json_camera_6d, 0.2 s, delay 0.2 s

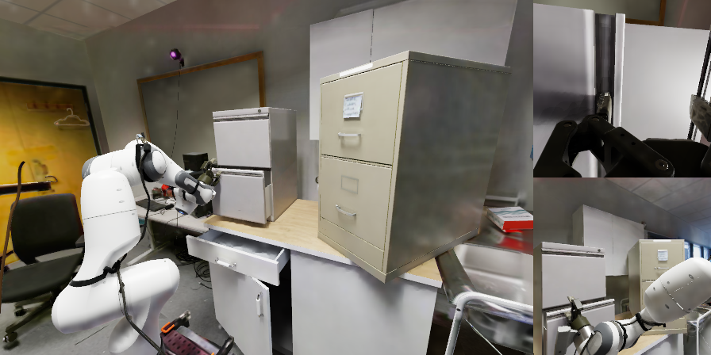R -286 -77 1247, 34 -68 65, -26 -73 -63, 81. Camera 588, -5 -97 -24
{"arm": {"position": [-0.286, -0.077, 1.247], "rotation": [-0.903, -0.045, 0.427, -0.262, -0.731, -0.630], "gripper": 0.081}}

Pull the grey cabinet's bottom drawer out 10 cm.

{"arm": {"position": [-0.287, -0.085, 1.232], "rotation": [-0.893, -0.066, 0.445, -0.264, -0.724, -0.637], "gripper": 0.081}}
